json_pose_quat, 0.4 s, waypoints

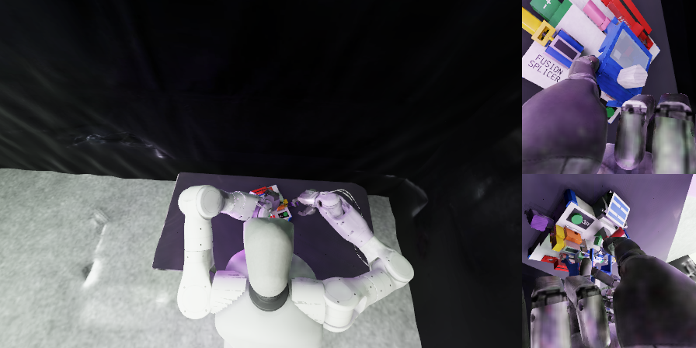R 431 -140 201, -10 24 -96, -91 -41 0, 27, tips -39 -77 199, -35 -110 197, -18 -75 99, 1 -78 91, 19 -87 80. L 482 16 159, 60 28 -75, 43 -90 0, 70, tips -53 58 200, -53 141 201, -17 75 101, 3 76 93, 21 82 84. Camera -86 36 1324, 53 2 -85, 8 -100 2
{"right": {"position": [0.431, -0.140, 0.201], "rotation": [0.074, -0.831, 0.540, 0.111], "gripper": 0.027, "thumb": [-0.039, -0.077, 0.199], "index": [-0.035, -0.110, 0.197], "middle": [-0.018, -0.075, 0.099], "ring": [0.001, -0.078, 0.091], "little": [0.019, -0.087, 0.080]}, "left": {"position": [0.482, 0.016, 0.159], "rotation": [0.077, -0.913, -0.204, -0.344], "gripper": 0.070, "thumb": [-0.053, 0.058, 0.200], "index": [-0.053, 0.141, 0.201], "middle": [-0.017, 0.075, 0.101], "ring": [0.003, 0.076, 0.093], "little": [0.021, 0.082, 0.084]}}

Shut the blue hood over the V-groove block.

{"right": {"rotation": [0.078, -0.830, 0.542, 0.107], "gripper": 0.030, "index": [-0.035, -0.109, 0.197]}, "left": {"position": [0.469, 0.009, 0.145], "rotation": [0.080, -0.908, -0.202, -0.357], "gripper": 0.066}}
